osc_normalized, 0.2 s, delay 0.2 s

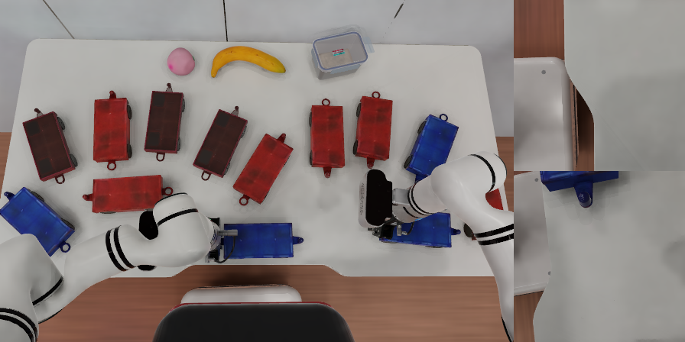R 242 -292 52, -8 9 -99, 99 -14 -9, 21. L 207 50 38, 0 -9 -100, 100 -2 0, 21. Camera 149 -8 858, 25 -3 -97, -2 -100 3

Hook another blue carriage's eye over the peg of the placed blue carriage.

[-0.064, 0.296, 0.080, -0.006, 0.002, 0.065, 1.00, 0.000, 0.000, 0.000, 0.000, 0.000, 0.000, 1.00]
